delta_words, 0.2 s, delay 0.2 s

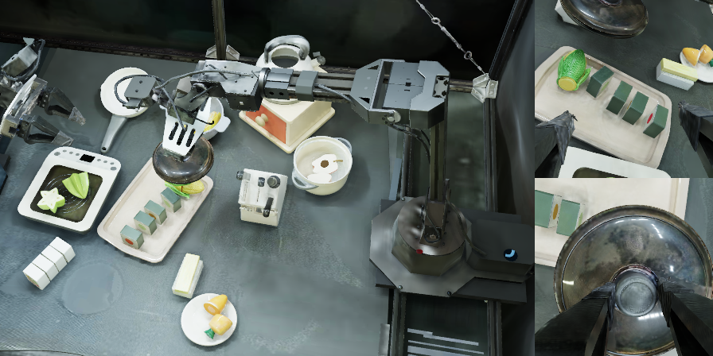R -159 1050 765, -30 95 9, 27 0 96, 25. L -352 1031 791, 91 36 -23, -10 -35 -93, 63. Camera 1219, 0 83 55, 100 0 0

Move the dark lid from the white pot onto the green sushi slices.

R left 41 down 9 near 38 ccw 6 tipleft 1 close 25 L right 0
